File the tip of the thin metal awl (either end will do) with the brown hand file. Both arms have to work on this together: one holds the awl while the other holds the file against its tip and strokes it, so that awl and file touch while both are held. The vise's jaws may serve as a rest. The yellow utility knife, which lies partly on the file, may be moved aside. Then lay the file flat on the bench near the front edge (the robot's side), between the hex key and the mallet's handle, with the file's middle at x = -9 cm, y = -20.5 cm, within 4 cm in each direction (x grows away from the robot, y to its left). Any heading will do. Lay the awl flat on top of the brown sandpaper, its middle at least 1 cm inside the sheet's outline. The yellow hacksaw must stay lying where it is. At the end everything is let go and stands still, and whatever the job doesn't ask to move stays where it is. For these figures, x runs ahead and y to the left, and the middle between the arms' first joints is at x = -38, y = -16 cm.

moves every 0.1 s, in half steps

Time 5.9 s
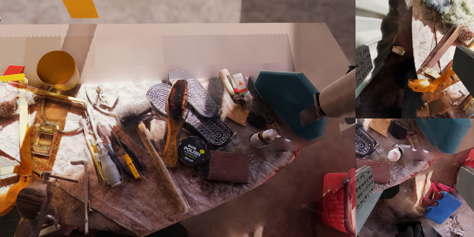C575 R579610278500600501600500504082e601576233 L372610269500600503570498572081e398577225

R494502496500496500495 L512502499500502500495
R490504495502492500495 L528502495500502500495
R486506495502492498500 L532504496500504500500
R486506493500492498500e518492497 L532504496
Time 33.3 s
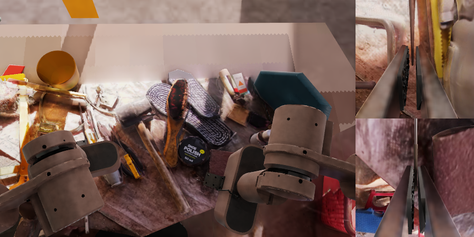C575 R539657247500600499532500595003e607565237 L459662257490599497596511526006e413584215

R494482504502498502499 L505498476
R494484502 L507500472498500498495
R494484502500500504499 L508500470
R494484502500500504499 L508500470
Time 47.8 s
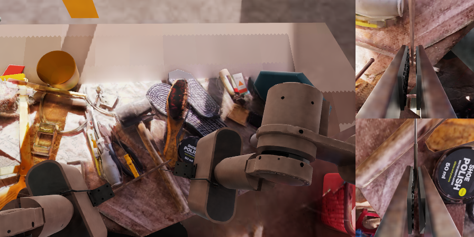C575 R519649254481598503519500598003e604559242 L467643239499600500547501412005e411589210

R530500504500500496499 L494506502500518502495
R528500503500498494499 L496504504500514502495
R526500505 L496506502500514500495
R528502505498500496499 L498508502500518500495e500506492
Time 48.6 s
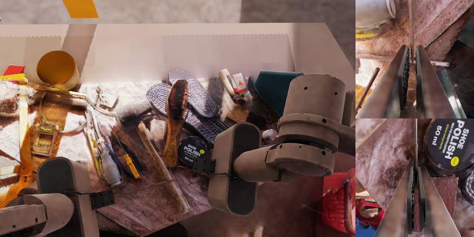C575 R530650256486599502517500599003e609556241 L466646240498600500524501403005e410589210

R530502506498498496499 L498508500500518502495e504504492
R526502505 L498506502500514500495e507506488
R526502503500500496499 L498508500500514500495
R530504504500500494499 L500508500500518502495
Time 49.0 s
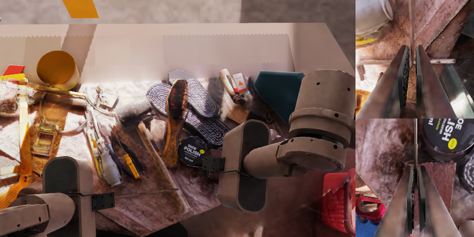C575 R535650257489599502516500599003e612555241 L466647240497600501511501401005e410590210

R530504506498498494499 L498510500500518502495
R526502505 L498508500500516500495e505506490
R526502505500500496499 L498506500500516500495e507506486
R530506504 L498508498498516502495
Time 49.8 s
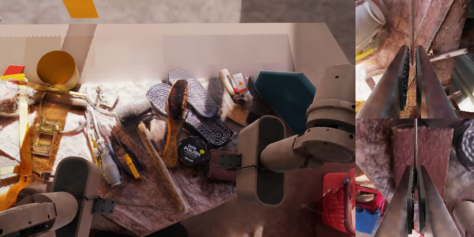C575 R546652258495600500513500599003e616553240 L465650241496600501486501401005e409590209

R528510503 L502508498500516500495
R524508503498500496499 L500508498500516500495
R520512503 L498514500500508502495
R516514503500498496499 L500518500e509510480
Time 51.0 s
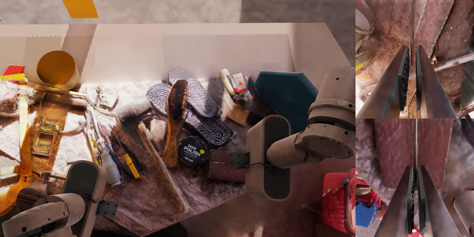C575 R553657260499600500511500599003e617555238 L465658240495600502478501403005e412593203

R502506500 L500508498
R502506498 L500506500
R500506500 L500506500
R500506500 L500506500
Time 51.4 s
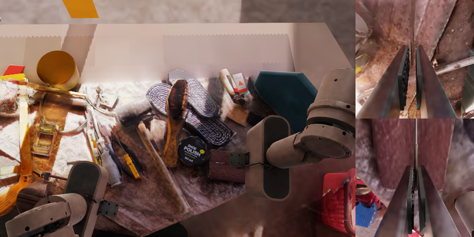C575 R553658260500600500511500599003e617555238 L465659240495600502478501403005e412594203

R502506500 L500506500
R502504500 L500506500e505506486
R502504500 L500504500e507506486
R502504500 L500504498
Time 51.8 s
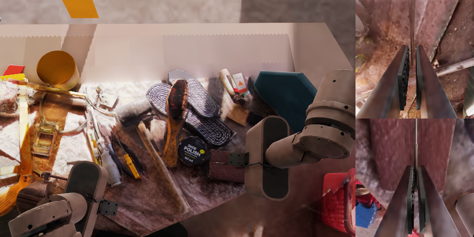C575 R553659260499600500511500599003e617556238 L465661240495600502478500403005e412594201

R500504500 L500506498
R500504500 L500506498
R502506500 L500504500
R502506500 L500504500
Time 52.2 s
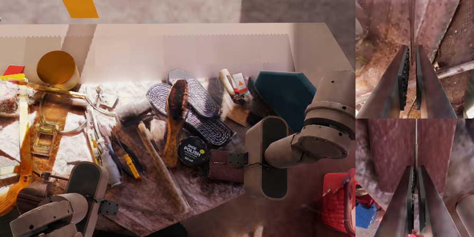C575 R553660260499600500511500599003e616556238 L465661240495600502478501403005e412594201

R502504500 L500506500
R500504500 L500506500
hold
hold
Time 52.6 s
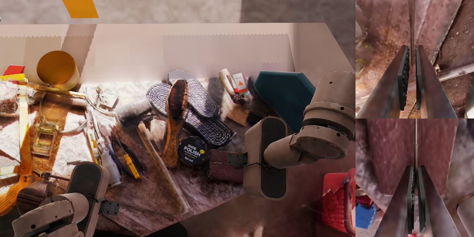C575 R553660260499600500511500599003e616557237 L465662240495600502478501403005e412594201

hold
hold
hold
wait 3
R502500500500500500515 L500500500500500500514
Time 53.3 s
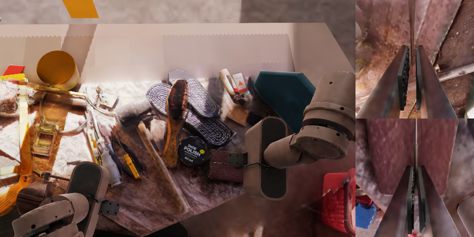C575 R553660260500600500511500599007e616557237 L465662240495600502477501403008e412594201

R502500500500500500515 L500500500500500500511
R500500500500500500506
hold
hold
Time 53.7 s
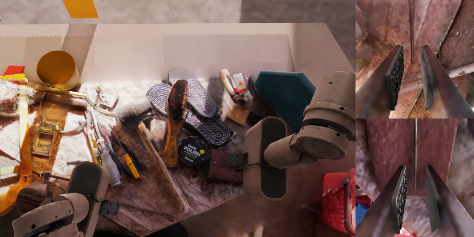C575 R553660260500600500511500599016e616556237 L465662240495600502477501403016e412594201

hold
R500488500 L500488500
R500476500 L500476500
R500452500 L502454500
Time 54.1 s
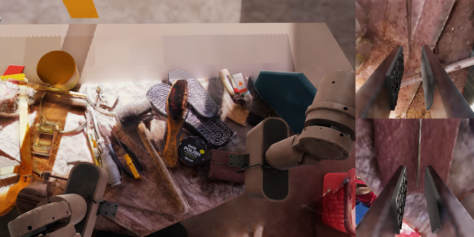C575 R553657259500600499511501599016e617555238 L464659240495600501477500403016e413594201

R500434502 L502434500
R500428506502500500540 L502428502500500498540
R500426504502500500540 L502428502500500498540
R500440504500500500540 L502440500500500500540
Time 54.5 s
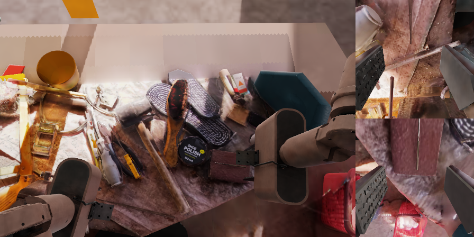C575 R553643259500600499511501599065e619548240 L465645240495600501478500402063e415591204

R502452504500500500526 L500452502500502500526
R500468502502500500508 L500468504502502500509
R500480502 L500480502
R500490500 L500490500
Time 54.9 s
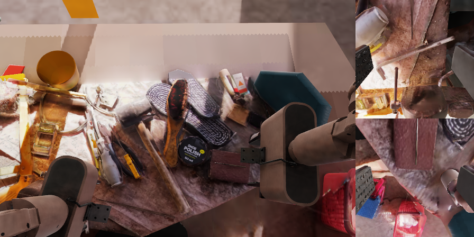C575 R553637259500600500511500599082e620545241 L465639240495600501477500403080e415589208

hold
hold
hold
hold
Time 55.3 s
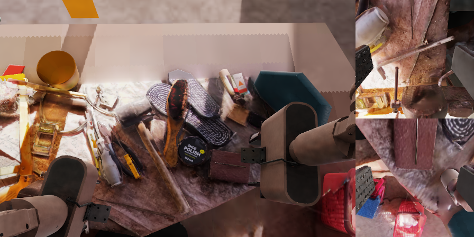C575 R553637259500600500511500599082e620545241 L465639240495600501477500403080e415589208

hold
hold
hold
hold
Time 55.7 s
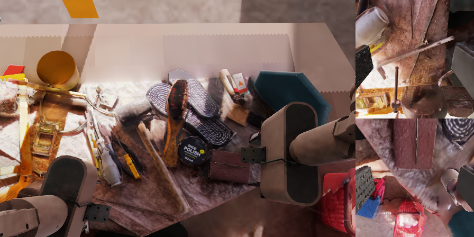C575 R553637259500600500511500599082e620545241 L465639240495600501477500403080e415589208

hold
hold
hold
hold
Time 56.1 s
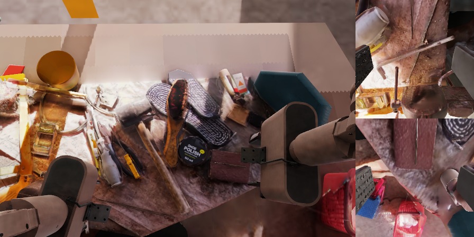C575 R553637259500600500511500599082e620545241 L465639240495600501477500403080e415589208

done
